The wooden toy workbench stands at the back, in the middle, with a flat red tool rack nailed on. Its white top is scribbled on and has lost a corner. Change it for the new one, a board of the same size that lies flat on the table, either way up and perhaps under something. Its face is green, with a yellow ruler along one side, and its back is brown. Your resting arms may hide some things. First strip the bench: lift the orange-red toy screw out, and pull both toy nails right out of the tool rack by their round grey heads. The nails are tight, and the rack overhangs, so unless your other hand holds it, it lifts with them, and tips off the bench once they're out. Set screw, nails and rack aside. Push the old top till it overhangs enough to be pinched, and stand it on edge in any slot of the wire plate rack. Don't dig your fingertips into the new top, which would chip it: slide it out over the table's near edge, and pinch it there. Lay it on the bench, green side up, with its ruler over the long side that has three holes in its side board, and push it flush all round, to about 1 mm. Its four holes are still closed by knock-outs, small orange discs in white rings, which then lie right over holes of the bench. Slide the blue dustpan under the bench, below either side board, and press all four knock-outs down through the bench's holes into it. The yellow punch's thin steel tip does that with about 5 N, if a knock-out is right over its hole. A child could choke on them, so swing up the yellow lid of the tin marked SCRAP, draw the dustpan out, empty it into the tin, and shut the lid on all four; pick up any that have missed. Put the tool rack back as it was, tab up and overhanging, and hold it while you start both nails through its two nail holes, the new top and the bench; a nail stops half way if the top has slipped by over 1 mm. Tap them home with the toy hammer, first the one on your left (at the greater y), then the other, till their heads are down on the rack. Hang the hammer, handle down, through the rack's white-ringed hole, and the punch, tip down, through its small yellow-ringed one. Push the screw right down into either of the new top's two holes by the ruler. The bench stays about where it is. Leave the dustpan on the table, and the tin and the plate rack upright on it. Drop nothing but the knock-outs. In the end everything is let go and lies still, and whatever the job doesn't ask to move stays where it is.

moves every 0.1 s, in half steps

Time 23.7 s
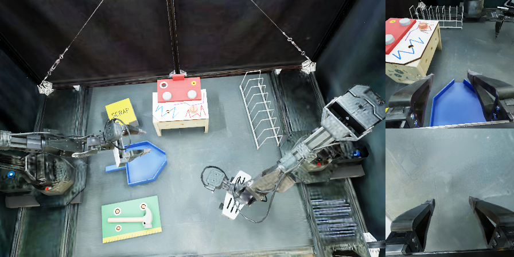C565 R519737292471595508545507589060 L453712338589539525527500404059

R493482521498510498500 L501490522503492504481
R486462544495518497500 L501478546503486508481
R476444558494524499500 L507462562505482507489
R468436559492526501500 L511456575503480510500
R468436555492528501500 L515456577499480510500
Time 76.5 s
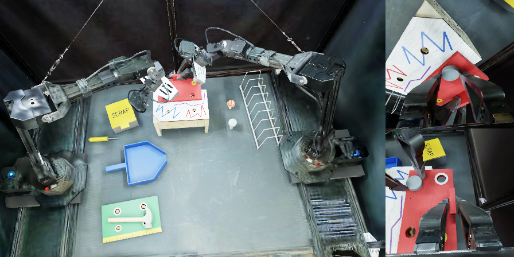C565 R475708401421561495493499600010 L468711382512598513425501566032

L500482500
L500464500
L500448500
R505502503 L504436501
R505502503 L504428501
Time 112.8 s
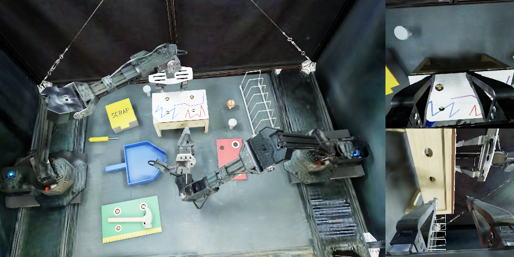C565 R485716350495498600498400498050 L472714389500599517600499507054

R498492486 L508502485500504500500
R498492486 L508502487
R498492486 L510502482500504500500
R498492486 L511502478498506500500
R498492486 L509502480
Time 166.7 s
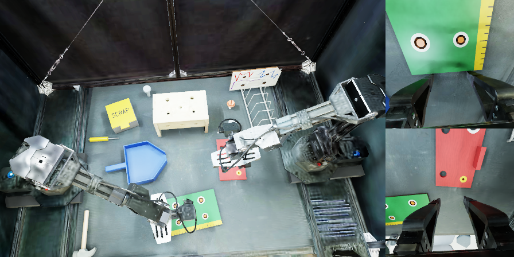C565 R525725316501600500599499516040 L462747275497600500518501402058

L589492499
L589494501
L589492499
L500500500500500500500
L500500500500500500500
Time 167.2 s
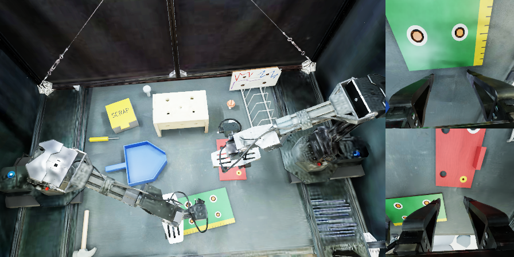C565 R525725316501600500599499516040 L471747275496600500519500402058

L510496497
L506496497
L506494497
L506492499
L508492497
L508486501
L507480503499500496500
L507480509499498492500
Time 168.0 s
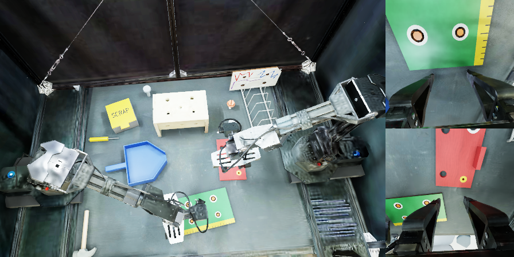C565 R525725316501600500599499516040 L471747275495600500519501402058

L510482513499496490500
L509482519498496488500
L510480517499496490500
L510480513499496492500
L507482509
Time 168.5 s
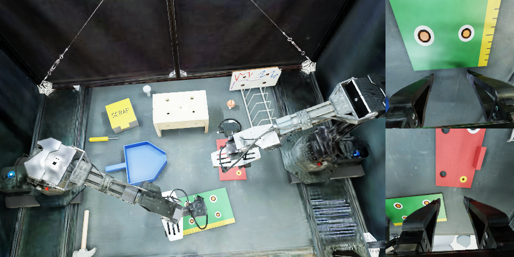C565 R525725316501600500599499516040 L471747277498600500521500402058

L509482505
L509480505
L509480505
L509480505
L509480505
L509480505
L509480505
L506482501
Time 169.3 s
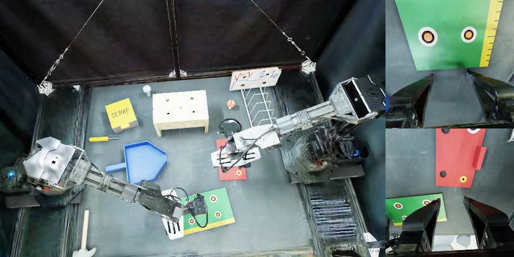C565 R525725316501600500599499516040 L471746278499600500522500402058

L506486497
L503492495
L501494496
L501494496
L501494496
L503494495
L503494495
L503494495
L501496496
L502496498
L501496496
L501496496
L502496498
L501496496
L501496496
L502502498
L502508498500502500500
L508508499
L511508505502504502500
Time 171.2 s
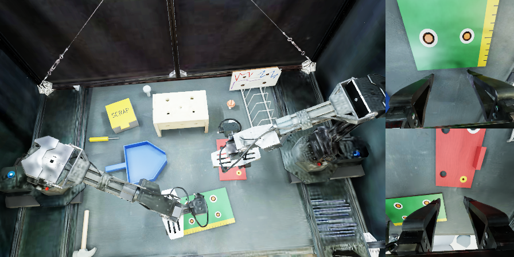C565 R525725316501600500599499516040 L472745278500600500522500402058

L517508506
L513510506
L515510508500504502500
L517508508500506502500
L521510507500508500500
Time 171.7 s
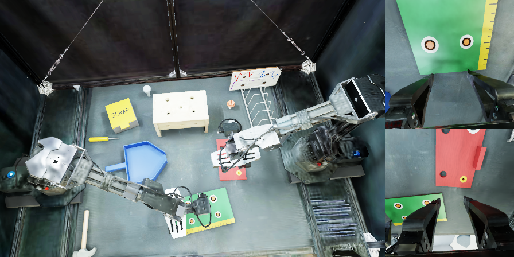C565 R525725316501600500599499516040 L474745279500600500519500402058

L517510508
L515510508500506502500
L517510508500506502500
L519510507500506502500
L517508506
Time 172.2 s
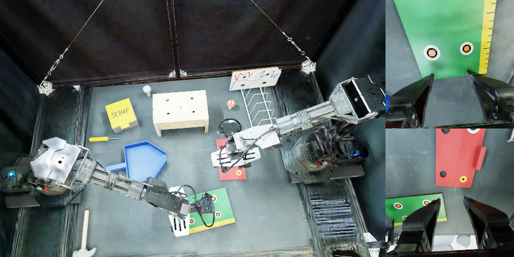C565 R525725316501600500599499516040 L477745280500600500514500401058

L515510506500506502500
L517510508500506500500
L519508507498506500500
L517508508
L517508506500506502500
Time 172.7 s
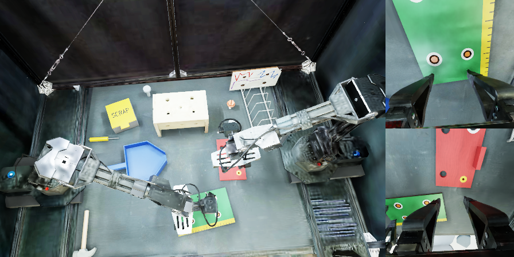C565 R525725316501600500599499516040 L480745281500600500511500401058

L519510505500506502500
L519510507500508502500
L515510506
L517508508500504500500
L519508505500506500500
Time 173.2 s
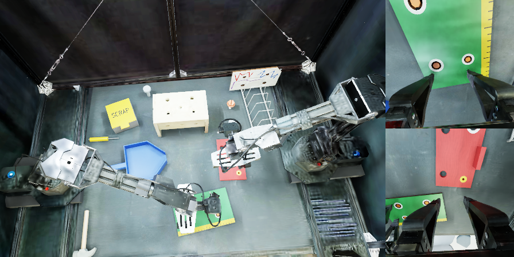C565 R525725316501600500599499516040 L483745282500600500506500400058

L521508507500508500500
L517508508
L517508508500504502500
L519508507500506502500
L521508505500506502500
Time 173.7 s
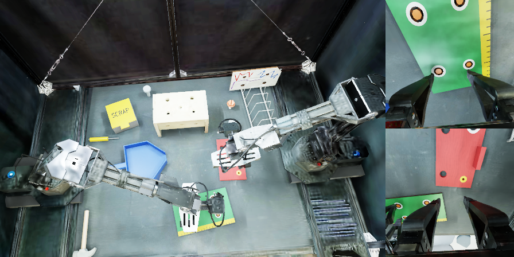C565 R525725316501600500599499516040 L486745283500600500502500400058

L517508506
L517508504
L519508503500502500500
L523508503
L518508501
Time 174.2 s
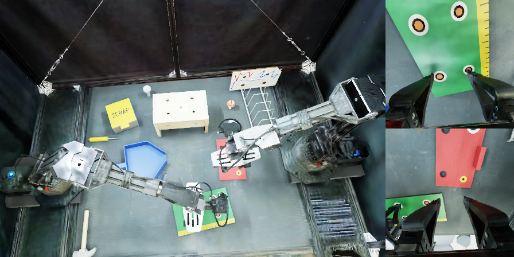C565 R525725316501600500599499516040 L489745283500600500501500400058

L516508502
L518506501
L520508501
L518508501
L518508501
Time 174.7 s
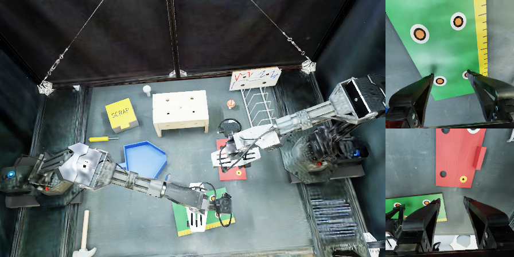C565 R525725316501600500599499516040 L492745283499600500501500400058

L521508503
L520506501
L516506502
L518506501
L520506501
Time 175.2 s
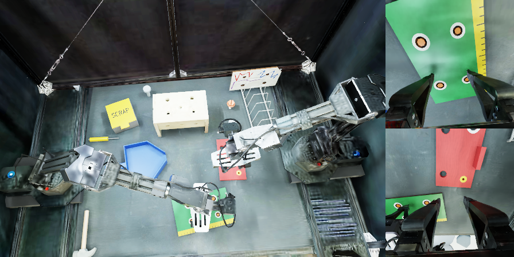C565 R525725316501600500599499516040 L495745283499600500501500400058

L520508501
L517506504
L512506502
L508506503
L506506501
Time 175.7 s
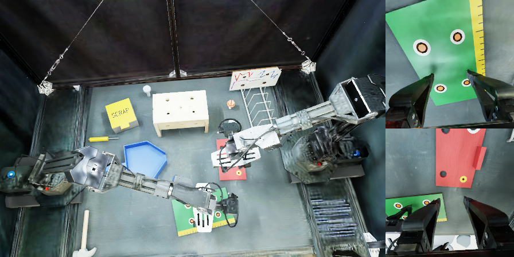C565 R525725316501600500599499516040 L497745283499600500501500400058

L506506501
L506506501
L506508501
L504506501
L504506501
L504506501
L504506501
L502506502
L504504501
L502506502
L502506502
L502506502
L502506502
L502506502
L502504502
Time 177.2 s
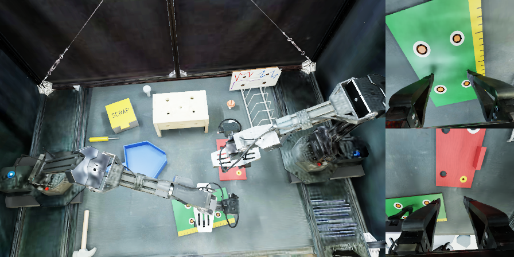C565 R525725316501600500599499516040 L497745283500600500500500400058

L502504502
L500504502
hold
L498506502
L496482501
L492462499
L463464493500492500500
L437466487500486498500
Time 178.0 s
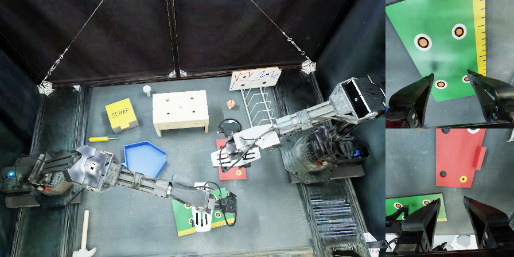C565 R525725316501600500599499516040 L493744284498600500504500400058

L441472482499488496500
L434480473500488498500
L421486469500488498500
L429486472500488498500
L436488475500490498500
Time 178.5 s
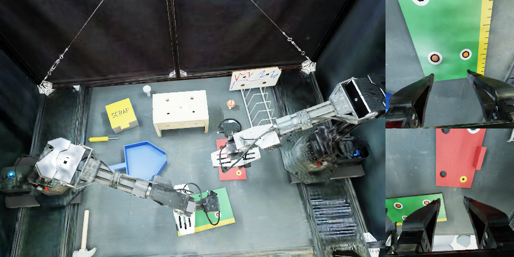C565 R525725316501600500599499516040 L480742281499600500516500401058

L441494480500490498500
L445494482500492498500
L451496481500494500500
L465496485
L480502489
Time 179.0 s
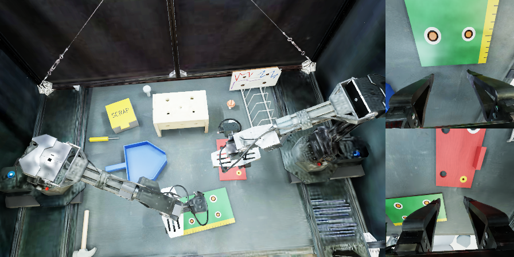C565 R525725316501600500599499516040 L471743279499600500522500402058

L487510492
L489512492
L487516492
L489514492
L487518492
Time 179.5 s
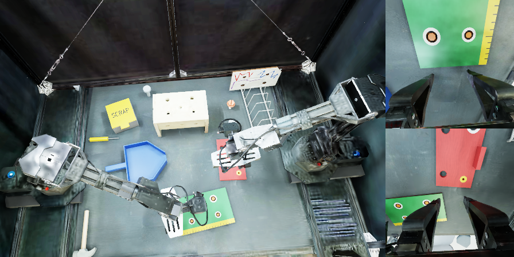C565 R525725316501600500599499516040 L472744278501600499522499402058

L487522492
L485522492
L485518492
L485514492
L485512494
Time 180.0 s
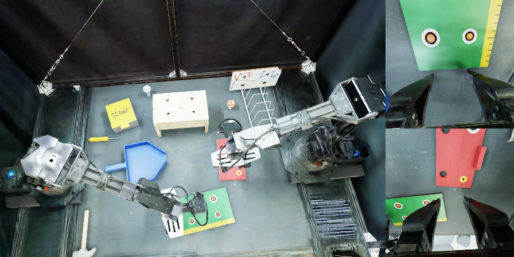C565 R525725316501600500599499516040 L472746278501600499522499403058

L485510494
L483510494
L485510492
L485510492
L485510492
L485510492
L485510494
L485510492
L485510492
L489506495
L493504497
L496502501
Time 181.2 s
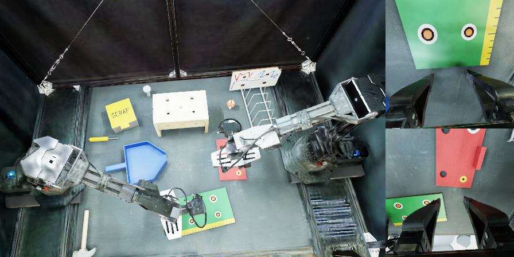C565 R525725316501600500599499516040 L470747278499600500522500402058

L496502501
L496502501
L510502503
L523500507
L534498511500504500500
L539500517500510498500
L542498524500510498500
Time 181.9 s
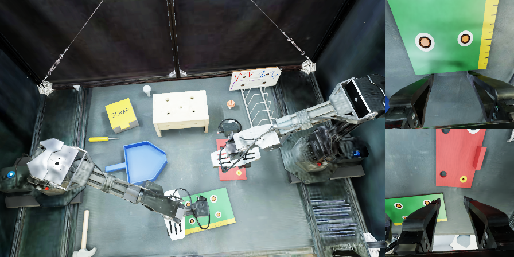C565 R525725316501600500599499516040 L473747277498600500518500402058

L542498528500510498500
L545498530500510498500
L547498530500512498500
L544498528500510498500
L545498530500510498500
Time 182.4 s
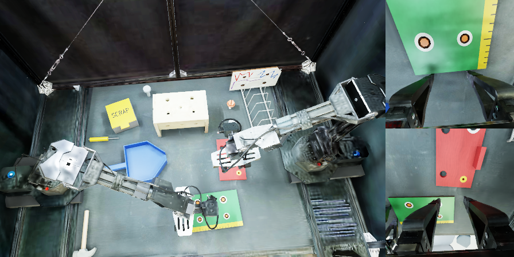C565 R525725316501600500599499516040 L481747280498600500506500400058

L546498526500510498500
L546498528500510498500
L548498521
L547498516
L535498515
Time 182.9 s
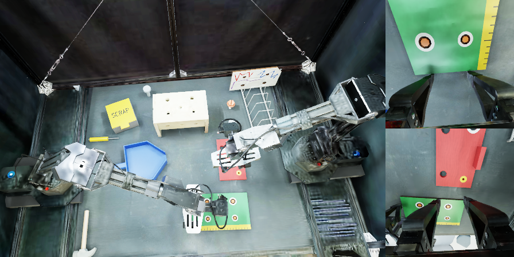C565 R525725316501600500599499516040 L488747282498600500500500400058

L530498512
L532498512
L532498514
L526498514
L524496513
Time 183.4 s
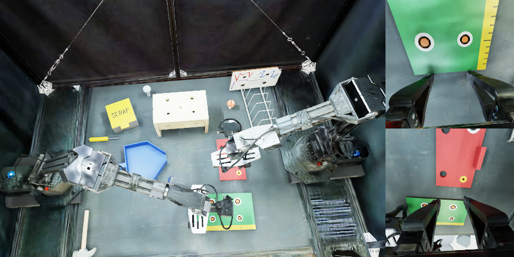C565 R525725316501600500599499516040 L492747282498600500500500400058

L524498513
L526498512
L528498512
L524498513
L518498514
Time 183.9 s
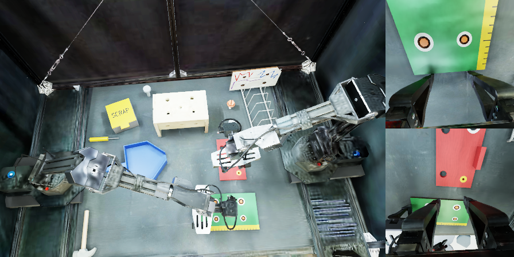C565 R525725316501600500599499516040 L495747282498600500500500400058

L512498514
L510498515
L510498517
L510498517
L510498515
L510498517
L510498515
R498500500500500500519 L494476515
R500500500500500498519 L478456513
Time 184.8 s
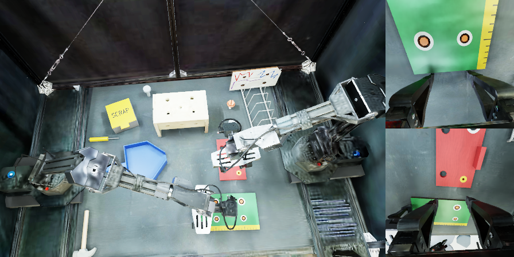C565 R525725316501600500599499516052 L494747282497600500500500400058

R500500500500500500511 L465432509499496496500
L462412503501492494500
L476426499501494492500
L465436495501488492500
L449440493503480492500
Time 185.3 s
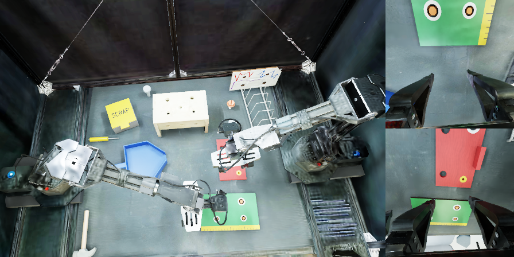C565 R525725316501600500599499516058 L485737283497600502508502400058

L450438491503480492500
L447440498503478490500
L440440503503476490500
L458452506503482492500
L457454510503482493500
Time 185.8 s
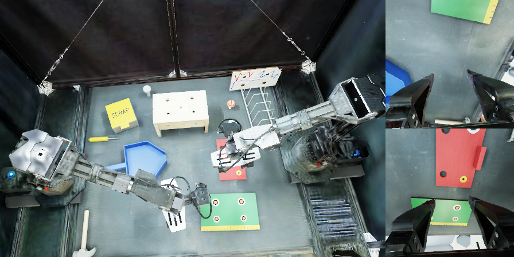C565 R525725316501600500599499516058 L473728283501600505525504403058

L445454514503476493500
L445452514503476492500
R489518479500506500500 L444452518505476491500
R476534459500512500500 L439454523505472491500
R474540447500510500500 L443460522505474493500
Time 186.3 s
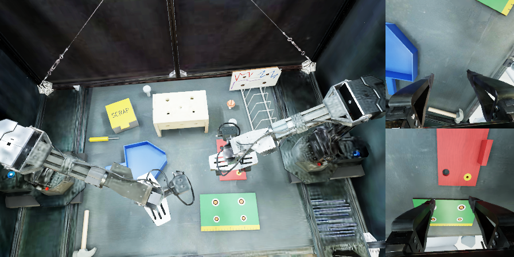C565 R523728312501600500599499510058 L460720287503600509545506411058

R474546445500510500500 L441460529505472493500
R472552447500512500500 L438460533507470493500
R475546455500512500500 L445466528505474493500
R486542472500508500500 L444468532505474495500
R492542485 L441468539507470495500
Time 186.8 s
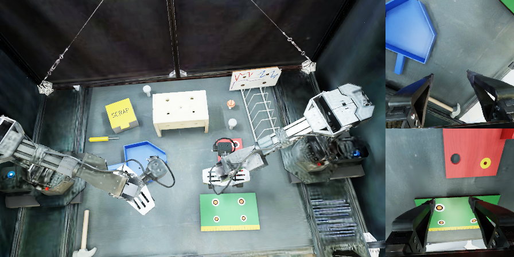C565 R518739304501600500600499502058 L448713294505599513565507424058

R497534492 L449472536505474495500
R501532496 L449472540505472495500
R508530497 L446472546507468495500
R512526498 L454476543508472497500
R512522498 L455478551508470497500
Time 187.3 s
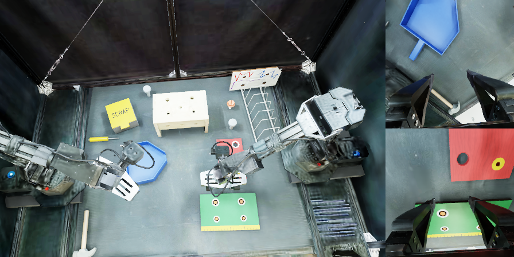C565 R516744303500600500600500502058 L436707301506598519580507440058

R514524498 L449478556508466497500
R514518498 L458482548506472497500
R512512500 L459482552506470497500
R514508500 L454482559508464497500
R514508500 L463484552508470497500
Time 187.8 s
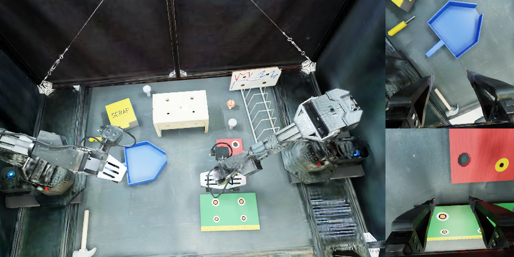C565 R516746303500600500600500502058 L427702311505597523592505461058

R512506500 L464484556508470499500
R514506500 L461484564508466499500
R514506500 L470490555506470499500
R514506500 L472490561506468499500
R512504500 L471488569508464497500
